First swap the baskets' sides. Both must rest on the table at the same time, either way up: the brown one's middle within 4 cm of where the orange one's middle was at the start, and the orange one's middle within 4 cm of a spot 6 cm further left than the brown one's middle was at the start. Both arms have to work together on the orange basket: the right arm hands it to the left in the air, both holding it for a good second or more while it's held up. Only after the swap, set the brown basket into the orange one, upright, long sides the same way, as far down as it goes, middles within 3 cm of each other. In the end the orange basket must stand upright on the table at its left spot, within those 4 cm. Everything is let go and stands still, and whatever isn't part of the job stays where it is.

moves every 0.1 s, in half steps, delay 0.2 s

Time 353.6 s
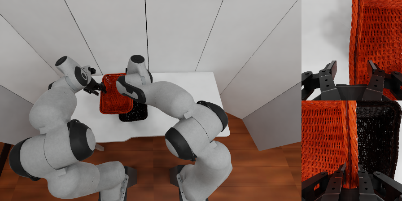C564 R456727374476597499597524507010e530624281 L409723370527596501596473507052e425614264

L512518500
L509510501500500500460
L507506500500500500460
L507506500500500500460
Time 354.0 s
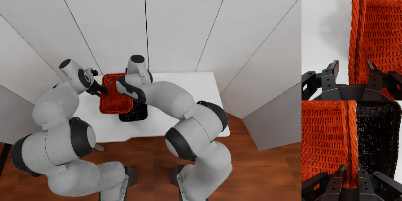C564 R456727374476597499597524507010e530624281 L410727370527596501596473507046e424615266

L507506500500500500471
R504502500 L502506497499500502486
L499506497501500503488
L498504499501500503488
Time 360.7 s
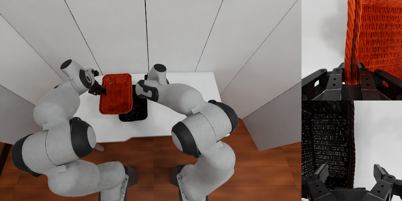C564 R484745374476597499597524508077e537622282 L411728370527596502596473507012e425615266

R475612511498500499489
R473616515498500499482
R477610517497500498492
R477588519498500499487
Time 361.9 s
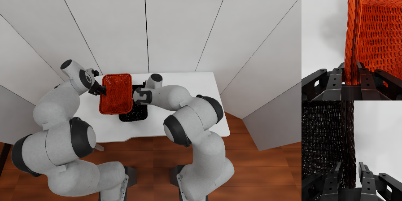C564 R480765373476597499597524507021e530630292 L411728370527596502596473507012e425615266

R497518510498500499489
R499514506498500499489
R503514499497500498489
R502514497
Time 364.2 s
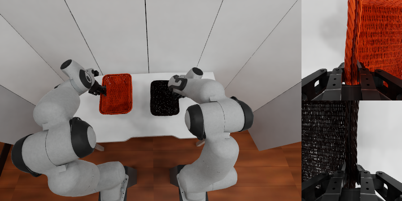C564 R540762380476597498597524506011e550626292 L411728370527596502596473507012e425615266

R491510492
R493514492
R494514490503500499540
R495512488500500500540
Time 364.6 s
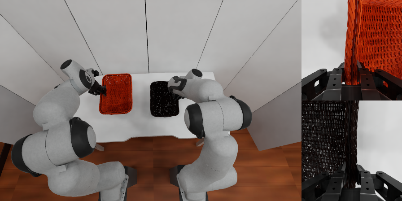C564 R539765380476597498597524507011e550627293 L411728370527596502596473507012e425615266

R495510485500500500540
R497504489500500500528
R498496492503500499516
R499490495
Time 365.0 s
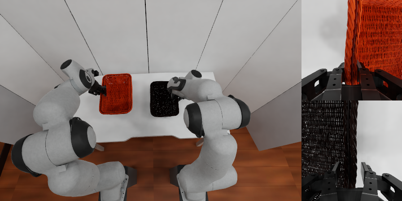C564 R539767379476597497597524507042e550628294 L411728370527596502596473507012e425615266

R497490494
R498490492
R497490489
R499490490
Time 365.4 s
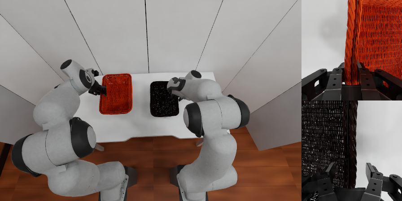C564 R539768379476597498597524507052e550628295 L411728370527596502596473507012e425615266

R498488492
R499490495
R499492497
R499496497
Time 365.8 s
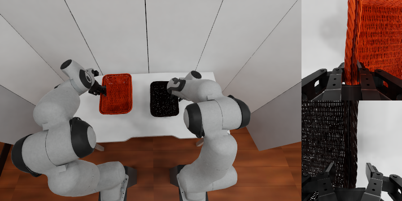C564 R539767378476597498597524508052e550627294 L411728370527596502596473507012e425615266

hold
hold
R502504501
R501502503
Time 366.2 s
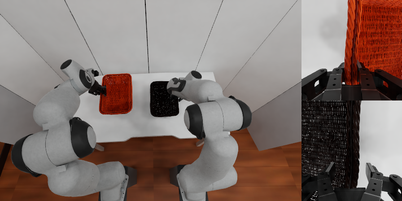C564 R538766378476597499597524508052e550626293 L411728370527596502596473507012e425615266

R501502503
R501502503
R501502503
R501502503
R501502503
R501502503
R501502503
R501502503
R501502503
R501502503
R501502503
R501502503
R501502503
hold
R501502503
R499502502
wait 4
L510524503
L519546507
L537596512500498500490
L554640519498496499490
L556668523498494496490
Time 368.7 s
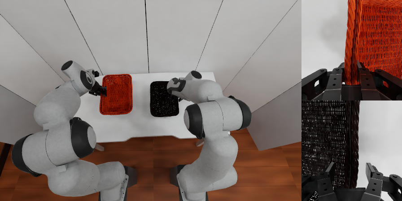C564 R539766378476597499597524508052e550627293 L411729370526596502596474507012e425615266

L552678526496494495490
L535652523497494494490
L522622522499496495490
L511580520501498494490
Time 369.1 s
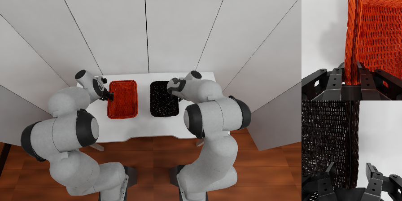C564 R539766378476597499597524508052e550627293 L418752370524597502597476508012e424619277

L508548523501498494490
L509530524501498494490
L509524524501498494490
L510528522502498492490
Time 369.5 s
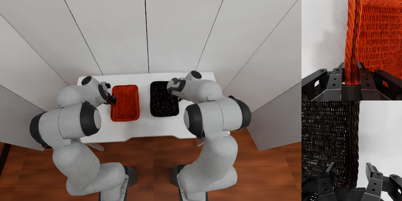C564 R539766378476597499597524508052e550627293 L419765370524597501597476509012e423624286

L511534520502498492490
L511532520501500494539
L511528520501500494539
L511522520501500494539
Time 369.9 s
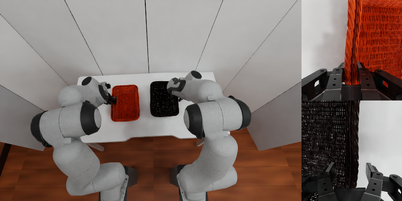C564 R539766378476597499597524508052e550627293 L419766370524597502597476509012e423624287

L511520520501498494527
L511522518501498494514
L509522517501498494500
L506522513
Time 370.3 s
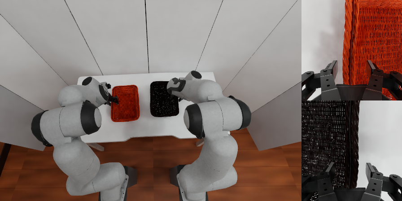C564 R539766378476597499597524508052e550627293 L419767371524597502597476509050e422625288

L503518511
L500510507
L500502504
L499494502
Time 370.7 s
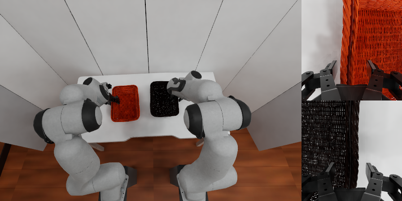C564 R539766378476597499597524508052e550627293 L421770372526596503596474509050e422627290

L499492497
L500492496
L494470494500500500506
L488446493500500500506
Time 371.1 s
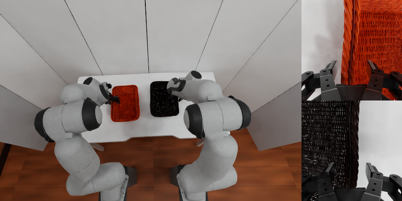C564 R539766378476597499597524508052e550627293 L420770374527596503596473510050e422627291

L467396493498500499519
L450354490497502501513
L414332489496502502521
L386328490495502504509
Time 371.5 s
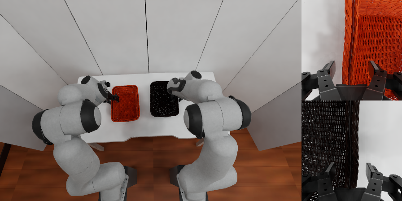C564 R539766378476597499597524508052e550627293 L419766375527596504596473510057e422626289

L377350489493500505514
L379378490493500505505
L406418492493500505507
L431448492493502505500
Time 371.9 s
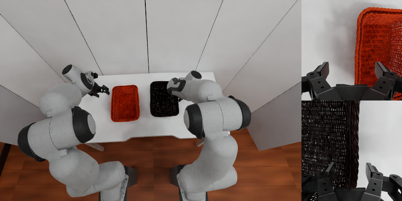C564 R538766378476597499597524508052e550627293 L404739377529596506595471509081e421619276

R500500500500500500460 L460478489490504506500
R500500500500500500460 L478494485490504506500
R500500500500500500460 L487502483490504506500
R500500500500500500467 L488506484490504506500
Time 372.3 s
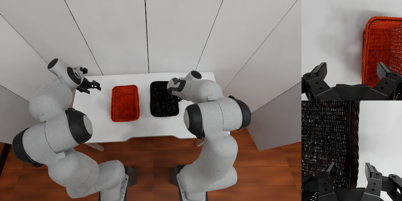C564 R538766378476597499597524508041e550627293 L394729378529595507595470510085e419618274

R500500500500500500482 L488506484490504506500
R504502500500500500490 L488506484490504506500
R504502500500500500490 L488504489493502505500
R504502500500500500490 L491502495495500504500
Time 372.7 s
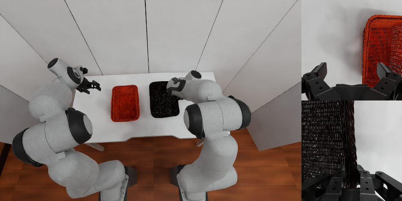C564 R538766378476597498597524507010e550627293 L394729377529596505595471509085e419618274

R504502500 L497502498
R504502500
R504502500
R504502500
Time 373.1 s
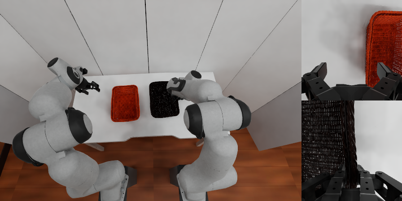C564 R538766378476597498597524507010e550627293 L392730376527596503596473508085e419618274

R504474500
R503448499
R491392499
R479336497
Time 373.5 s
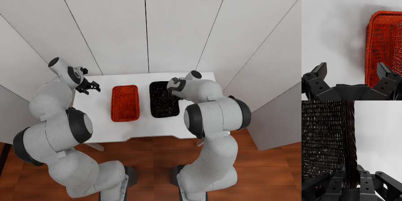C564 R538766378476597498597524507010e550626292 L393730376527596502596473509085e419618275

R434312490
R395308481503498499490
R349356470
R318408464
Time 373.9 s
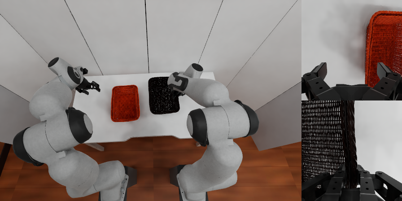C564 R535749379476597497597524507010e550622285 L393730376527596502596473509085e419618275

R303456465
R302486467499496497490
R308496477
R310498490
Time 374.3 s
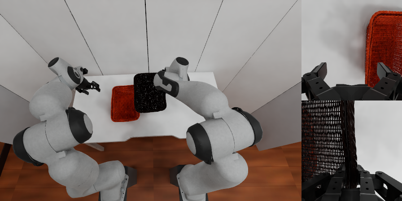C564 R508734374475597497596525508010e547617275 L393730376527596502596473509085e419618275

R323508499
R334518504
R374526510
R406530515
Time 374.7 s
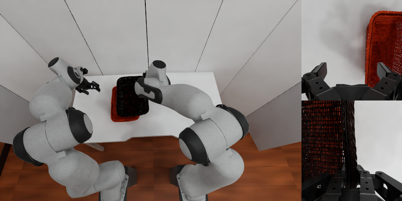C564 R479734369476597496596525509010e541619277 L393730376527596502596473509085e419618275

R448520518
R474508522
R486496520
R488490516507500500490
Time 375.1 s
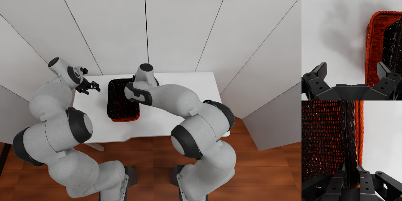C564 R466739368476597495596524509010e535623282 L393730376527596502596473509085e419618275

R492488514507500500490
R491490511505500499490
R491492508
R493494505
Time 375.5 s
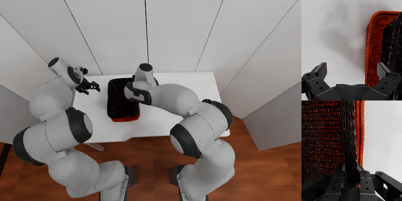C564 R466739369476597497596524510010e535623283 L393730376527596502596473509085e419618275

R493498500
R497500498
R497502498
hold
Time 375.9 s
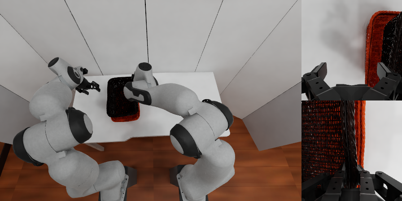C564 R465738370476597498597524510010e534623282 L393730376527596502596473509085e419618275

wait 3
R503520506
R506536513500502500490
R505558515
R503572515
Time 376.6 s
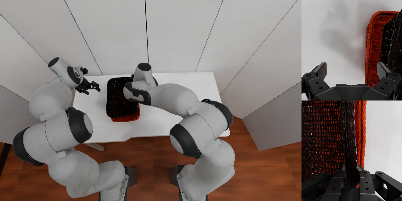C564 R464739370476597498597524510010e534623283 L393730376527596502596473509085e419618275

R502570513
R501560510
R499542509
R498526508
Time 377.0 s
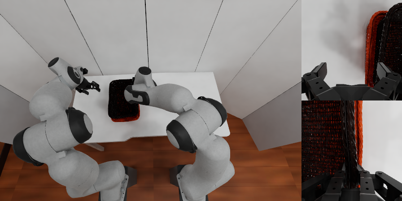C564 R465748371477597498597523508010e532626287 L393730376527596502596473509085e419618275

R499518506
R500516504
R502520504
R501522505
